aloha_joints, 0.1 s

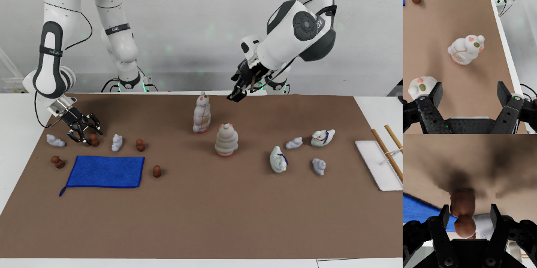R joints -54 -2 26 -149 62 130 45, 434 -496 28, 34 57 -75, -86 51 0, 62. L joints -2 -1 -30 -99 -28 89 78, 417 86 313, -34 -36 -87, -93 25 26, 79. Camera 1036 -40 875, -59 2 -80, 1 100 2
[-0.033, -0.022, -0.517, -1.727, -0.487, 1.551, 1.355, 0.90, -0.947, -0.043, 0.458, -2.595, 1.080, 2.262, 0.791, 0.71]

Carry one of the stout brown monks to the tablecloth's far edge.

[0.001, -0.123, -0.486, -1.798, -0.420, 1.561, 1.170, 0.89, -0.944, 0.009, 0.459, -2.564, 1.081, 2.278, 0.775, 0.26]
